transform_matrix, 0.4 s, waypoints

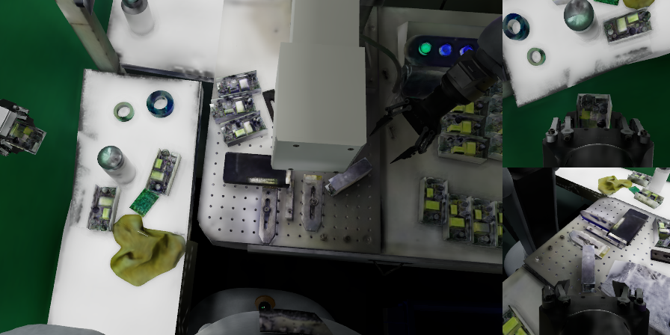R 445 -202 107, -39 53 -75, 81 59 0, 69. L 396 527 134, 15 2 -99, -95 28 -14, 51. Camera 95 44 973, 31 3 -95, 8 -100 0
right matrix: -0.442 0.808 -0.389 0.445 0.607 0.589 0.533 -0.202 0.660 0.000 -0.751 0.107; gripper: 0.069
left matrix: -0.277 -0.950 0.146 0.396 -0.959 0.283 0.018 0.527 -0.059 -0.135 -0.989 0.134; gripper: 0.051

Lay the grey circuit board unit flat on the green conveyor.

right matrix: -0.441 0.809 -0.389 0.445 0.603 0.588 0.540 -0.200 0.665 0.004 -0.747 0.107; gripper: 0.070
left matrix: -0.329 -0.932 0.152 0.404 -0.880 0.361 0.309 0.573 -0.343 -0.032 -0.939 0.045; gripper: 0.035
